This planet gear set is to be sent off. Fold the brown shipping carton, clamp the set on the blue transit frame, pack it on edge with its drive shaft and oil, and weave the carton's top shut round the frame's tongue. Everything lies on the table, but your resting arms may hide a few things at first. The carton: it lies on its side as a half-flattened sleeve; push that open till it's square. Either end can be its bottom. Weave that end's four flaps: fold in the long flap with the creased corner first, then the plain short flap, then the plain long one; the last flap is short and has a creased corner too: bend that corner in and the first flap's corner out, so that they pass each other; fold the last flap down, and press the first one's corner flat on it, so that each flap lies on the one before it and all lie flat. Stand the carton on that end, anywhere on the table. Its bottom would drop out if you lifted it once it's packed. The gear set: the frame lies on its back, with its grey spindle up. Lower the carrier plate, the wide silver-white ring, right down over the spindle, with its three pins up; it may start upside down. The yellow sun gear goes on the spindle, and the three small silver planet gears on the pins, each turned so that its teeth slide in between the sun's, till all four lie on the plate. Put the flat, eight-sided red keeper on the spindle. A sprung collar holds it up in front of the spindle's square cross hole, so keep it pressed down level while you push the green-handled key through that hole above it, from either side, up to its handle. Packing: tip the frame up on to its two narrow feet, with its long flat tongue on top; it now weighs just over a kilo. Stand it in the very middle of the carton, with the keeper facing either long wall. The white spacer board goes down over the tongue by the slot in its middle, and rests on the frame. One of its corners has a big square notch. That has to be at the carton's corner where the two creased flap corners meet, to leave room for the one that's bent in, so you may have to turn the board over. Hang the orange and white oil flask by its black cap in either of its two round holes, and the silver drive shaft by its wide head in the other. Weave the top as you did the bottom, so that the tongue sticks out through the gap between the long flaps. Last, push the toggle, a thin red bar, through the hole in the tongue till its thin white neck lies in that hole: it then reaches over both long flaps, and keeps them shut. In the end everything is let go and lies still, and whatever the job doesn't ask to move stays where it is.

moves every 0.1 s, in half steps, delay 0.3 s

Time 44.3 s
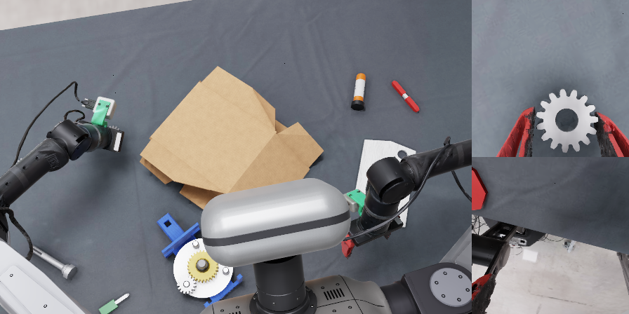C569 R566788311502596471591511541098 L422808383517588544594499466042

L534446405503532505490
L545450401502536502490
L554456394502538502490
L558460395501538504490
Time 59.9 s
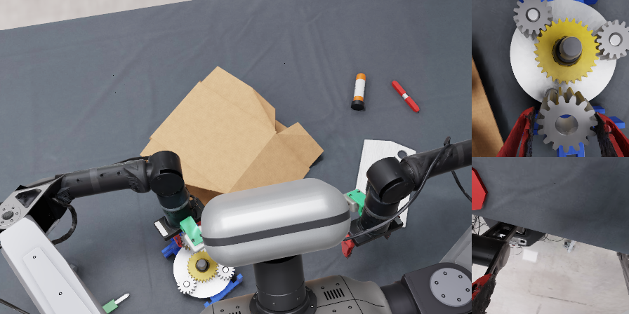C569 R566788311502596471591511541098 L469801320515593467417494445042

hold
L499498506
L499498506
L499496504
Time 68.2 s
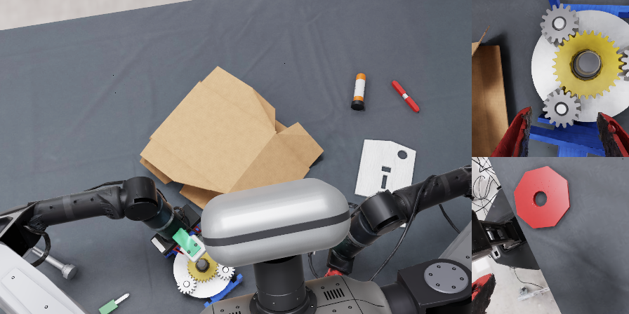C569 R545802305464591480520529594098 L470802317540591487434518427047

R442540475513446541500 L418514450491430480500
R442538475511444541500 L419516444490434480500
R453532479508456532500 L406522438488432479500
R460524484505468525500 L399526430486430477500
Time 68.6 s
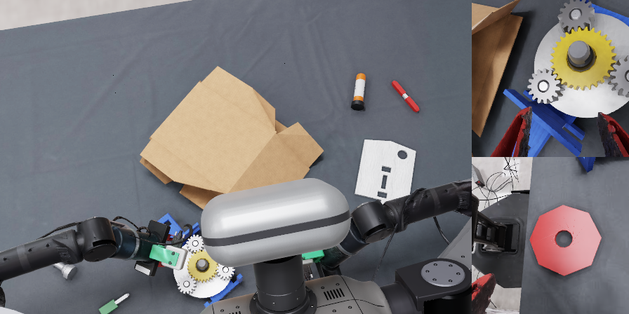C569 R533809300448580471471515595098 L462801313557581510476529407047

R479512490502484513500 L384536415484430475500
R491504496 L374544401483432472500
L373558393479450472500
L384564389481470472500
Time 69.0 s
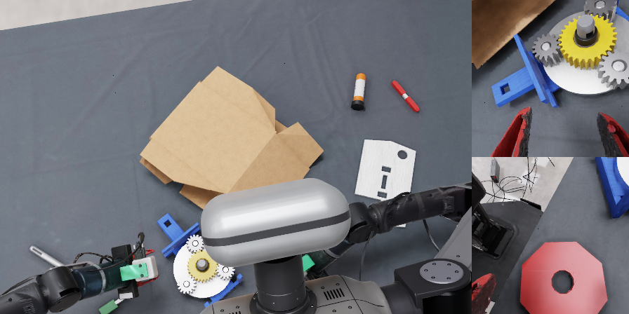C569 R525815297442571460443500582098 L448802305563569536526525407047

L415562413482488474500
L445556433488502477500
L478534465494504487500
L499520486
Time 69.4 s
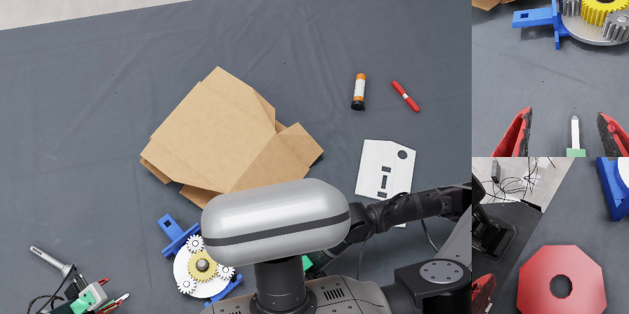C569 R524815297442571459442500582098 L426810291565557550557507418047

L507504495
L503502496
hold
hold
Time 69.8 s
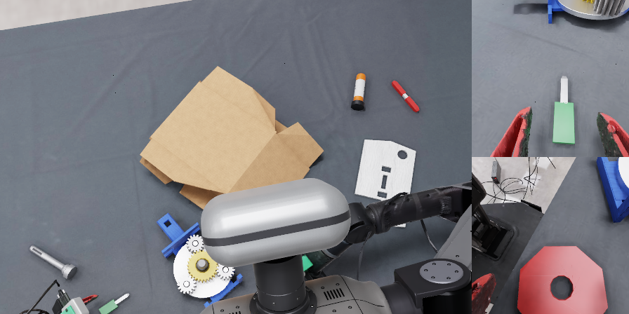C569 R524815297442571459442500582098 L421815285570554548557499418047

hold
hold
hold
R500514502 L498512500502502500500
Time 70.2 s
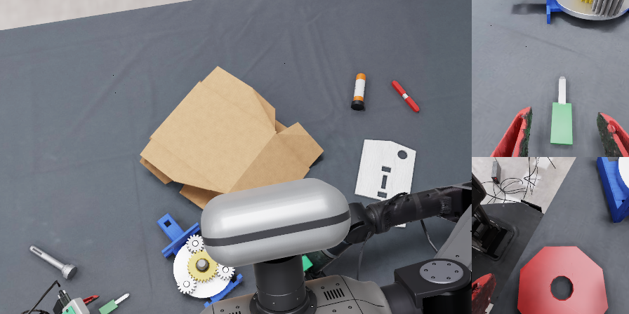C569 R524815297442571459442500582098 L422815285570554548557499418047

R499528504 L496526499
R499532504 L498530500
R500528502 L504528501
R500526502 L504526501
R500524502502498502500 L504526501
R498514500 L504516501
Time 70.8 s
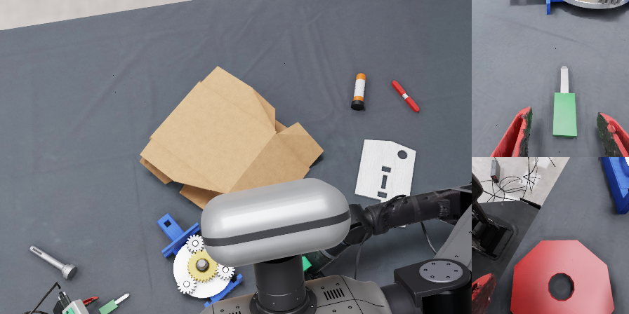C569 R524820297442571459442500582098 L420820284570554547556500417047

R500506500 L504506501
R500500502500500500460 L502500502500498500460
R500500502500500500460 L500500502500498500460
R500500502500500500460 L500500500500500500469
